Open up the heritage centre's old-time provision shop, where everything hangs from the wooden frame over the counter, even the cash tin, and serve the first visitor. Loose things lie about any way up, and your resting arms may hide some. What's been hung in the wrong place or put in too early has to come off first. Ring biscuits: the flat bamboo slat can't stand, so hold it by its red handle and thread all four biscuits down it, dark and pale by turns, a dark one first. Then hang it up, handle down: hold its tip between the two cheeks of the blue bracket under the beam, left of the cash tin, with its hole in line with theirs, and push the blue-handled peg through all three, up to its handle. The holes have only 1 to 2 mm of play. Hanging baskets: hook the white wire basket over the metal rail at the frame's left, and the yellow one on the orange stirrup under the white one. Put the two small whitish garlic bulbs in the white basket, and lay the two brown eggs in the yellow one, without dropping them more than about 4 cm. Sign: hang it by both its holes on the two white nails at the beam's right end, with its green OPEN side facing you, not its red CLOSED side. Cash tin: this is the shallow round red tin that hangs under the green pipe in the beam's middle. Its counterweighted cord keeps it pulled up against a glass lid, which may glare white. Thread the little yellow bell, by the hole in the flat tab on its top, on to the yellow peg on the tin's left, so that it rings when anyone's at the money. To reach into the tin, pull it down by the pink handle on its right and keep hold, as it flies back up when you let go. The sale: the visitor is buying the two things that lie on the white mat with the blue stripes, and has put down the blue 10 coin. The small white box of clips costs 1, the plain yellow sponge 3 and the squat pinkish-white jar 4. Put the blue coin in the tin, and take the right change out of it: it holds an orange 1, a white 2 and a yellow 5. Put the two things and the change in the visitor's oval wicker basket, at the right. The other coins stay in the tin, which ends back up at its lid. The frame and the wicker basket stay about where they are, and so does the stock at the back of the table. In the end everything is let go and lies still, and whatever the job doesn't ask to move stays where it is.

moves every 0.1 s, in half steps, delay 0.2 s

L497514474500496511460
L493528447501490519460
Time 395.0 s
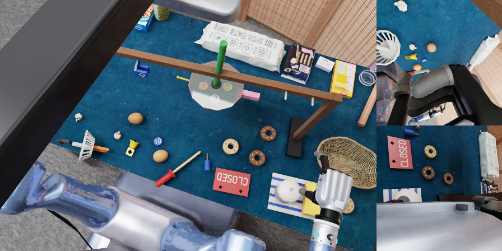C569 R593712291468577556531453583099e588647212 L404707360572569505532461586098e362637299

L494530438498488518465
L496530437496488518481
L498530435497488520494
L498526443497488516500
L502528446497486516500
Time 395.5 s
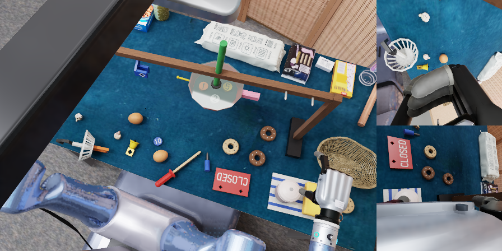C569 R593712291468577556531453583099e588647212 L402714347556582511532466589038e360638293

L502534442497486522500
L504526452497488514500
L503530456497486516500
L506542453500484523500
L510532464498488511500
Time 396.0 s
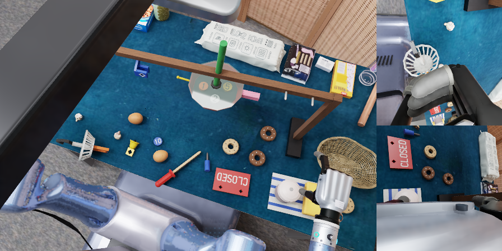C569 R593712291468577556531453583099e588647212 L401721335541590514529473592038e358644284

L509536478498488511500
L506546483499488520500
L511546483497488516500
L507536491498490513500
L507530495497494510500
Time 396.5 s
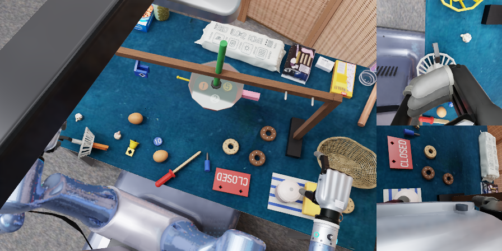C569 R593712291468577556531453583099e588647212 L403732327519597517522479595038e358662272

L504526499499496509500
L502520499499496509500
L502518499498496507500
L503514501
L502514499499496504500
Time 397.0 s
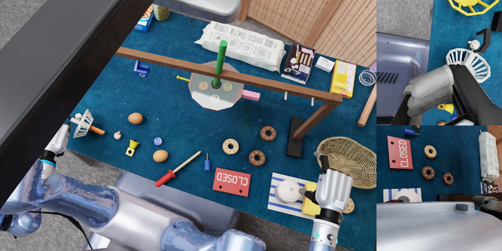C569 R593712291468577556531453583099e588647212 L404739326508598516520482596038e361672267

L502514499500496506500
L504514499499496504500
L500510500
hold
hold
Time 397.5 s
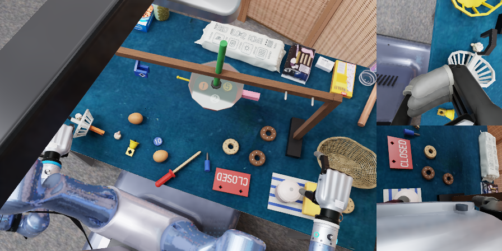C569 R593712291468577556531453583099e588647212 L405742326504599516518484597038e364677266

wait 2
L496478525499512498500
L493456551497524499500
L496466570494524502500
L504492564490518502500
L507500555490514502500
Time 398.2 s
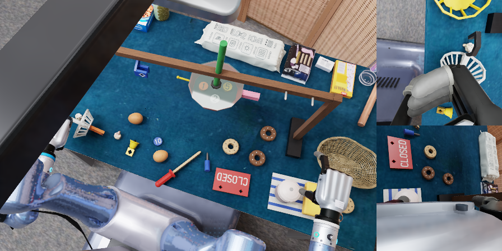C569 R593712291468577556531453583099e588647212 L403738332505599513526486595038e360668274

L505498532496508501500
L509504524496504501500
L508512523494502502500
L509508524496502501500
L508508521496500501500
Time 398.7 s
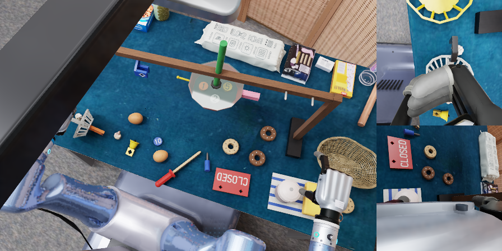C569 R593712291468577556531453583099e588647212 L403740342504600505533494594038e358661287

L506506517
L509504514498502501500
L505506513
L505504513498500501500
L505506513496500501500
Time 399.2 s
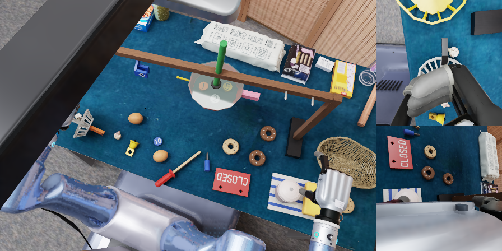C569 R593712291468577556531453583099e588647212 L404742346503600502533497594037e359661291

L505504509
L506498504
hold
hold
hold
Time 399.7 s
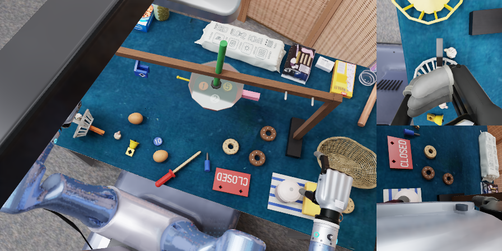C569 R593712291468577556531453583099e588647212 L405743348502600500534499594037e360662294

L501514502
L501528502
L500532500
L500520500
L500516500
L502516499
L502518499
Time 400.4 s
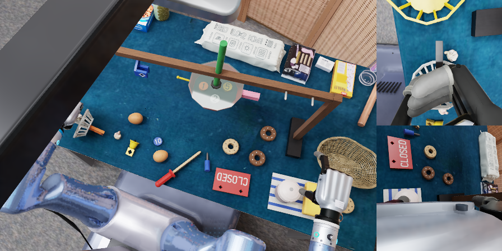C569 R593712291468577556531453583099e588647212 L405748348502600500533499594037e361665294

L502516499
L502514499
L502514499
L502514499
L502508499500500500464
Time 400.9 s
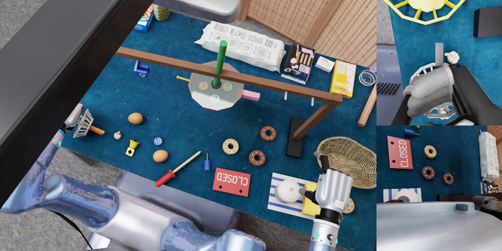C569 R593712291468577556531453583099e588647212 L405752348502600500533499594037e361668294

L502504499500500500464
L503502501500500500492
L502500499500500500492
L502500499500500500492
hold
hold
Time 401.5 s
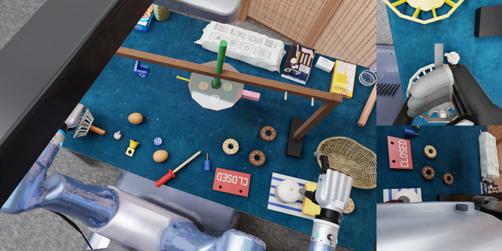C569 R593712291468577556531453583099e588647212 L405753348502600500533499594013e362669294

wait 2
L497456491
L494410483503502501492
L500412494513512506492
L509442501519522510492
L506458504520526514492
L503458508523526515492
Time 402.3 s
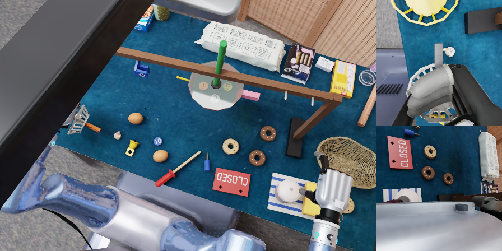C569 R593712291468577556531453583099e588647212 L406739347499600507540494592013e359660293

L505460509522526513492
L503462509522526513492
L503462509524526514492
L508462510524526514492
L510462511523526515492
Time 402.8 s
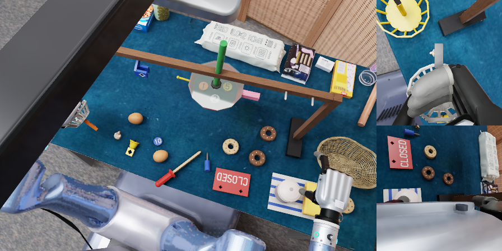C569 R593712291468577556531453583099e588647212 L408728349492596528562483577013e359654292

L510462511524526514492
L510460511524526513492
L509460512524526513492
L511458513524526514492
L512458515524526514492
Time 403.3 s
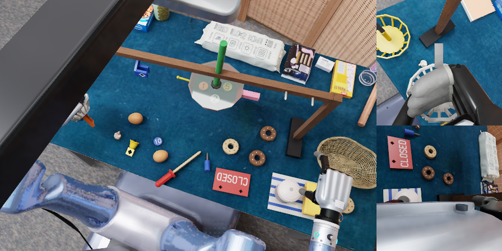C569 R593712291468577556531453583099e588647212 L412718351491587549580477555013e359649294

L514454516524528514492
L512452517526528514492
L513452519526528514492
L514454520524526514492
L518454525524526514492
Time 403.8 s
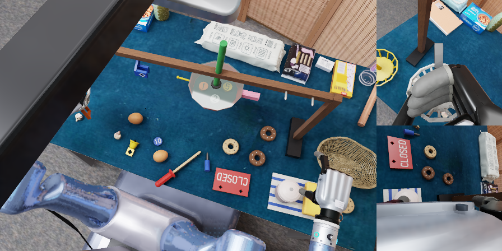C569 R593712291468577556531453583099e588647212 L416707355496573568593478529013e361644299

L518456527524528513492
L520458531526528512492
L519462536526528514492
L523466539524528514492
L523466540526528514492
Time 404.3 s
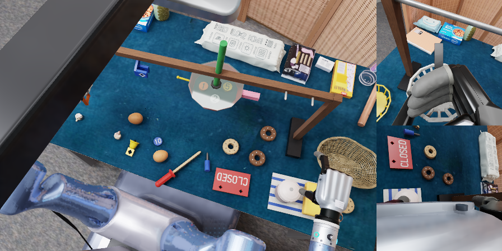C569 R593712291468577556531453583099e588647212 L421697361507557582599486501013e364639304

L518476532521522511492
L510486522514512508492
L507492514508508504492
L509492512505508502492
L508492510506508504492
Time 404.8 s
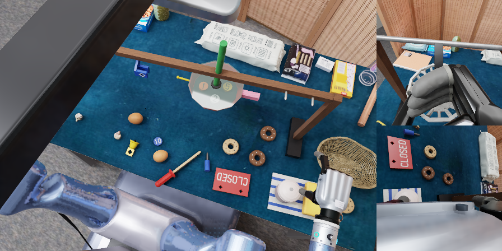C569 R593712291468577556531453583099e588647212 L425691369517545588598496482013e368638311

L508492510508508504492
L506492511508508504492
L505494509505506502492
L501496504
hold
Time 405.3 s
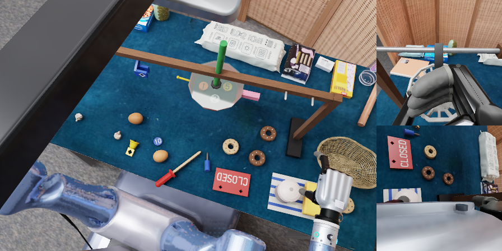C569 R593712291468577556531453583099e588647212 L427689371522541589597500476013e369639313

hold
hold
L505502513
L508504529498502501492
L509504537
L507504536
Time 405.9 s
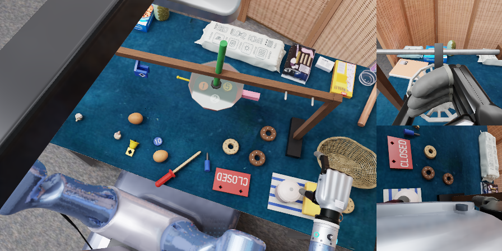C569 R593712291468577556531453583099e588647212 L428690373523541588597500475013e370640314

L504504522
L502508518
L502512516
L504512516
L502506512
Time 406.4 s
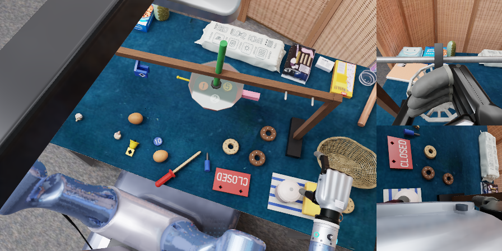C569 R593712291468577556531453583099e588647212 L429691379523542588597500474013e371644317

L501508508
L500510506
L499512504
L499512503
L501508502
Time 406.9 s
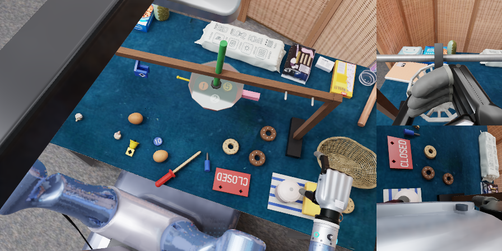C569 R593712291468577556531453583099e588647212 L430694381523541588597500475013e372648319

L500502500500500500528
L500500500500500500528
L500500500500500500515
L500500500500500500505
hold
